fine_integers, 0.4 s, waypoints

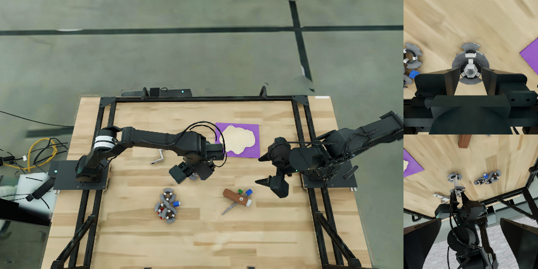R -56 -177 267, 2 72 -70, -94 26 24, 80. L 14 44 95, 3 1 -100, 65 -76 2, 34. Camera -291 4 1042, 43 1 -91, -1 -100 -1
-5567,-17714,26747,-14311,20876,8644,7980,1444,4364,9464,29422,10890,526,3351

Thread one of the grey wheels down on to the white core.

-5566,-17716,26745,-14311,20877,8643,7980,1444,4364,7664,29417,11207,162,0
